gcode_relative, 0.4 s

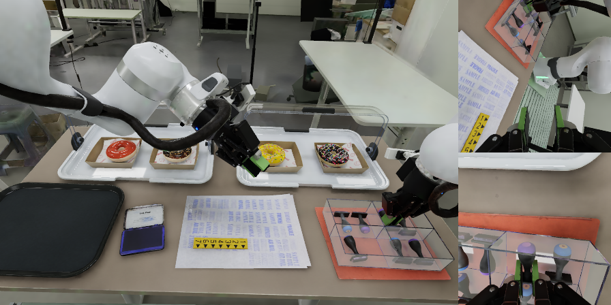R 345 -418 35, 0 18 -98, 4 -98 -18, 14. L 344 -67 203, -46 -73 -50, -41 -32 85, 37. Camera -65 3 573, 78 -1 -63, 1 -100 3

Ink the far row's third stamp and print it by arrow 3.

T1 G91 G1 X1.0 Y-7.0 Z48.5 A0.1 B0.0 C0.1 S0.0
T2 G91 G1 X0.0 Y0.0 Z0.0 A0.0 B0.0 C0.0 S37.6
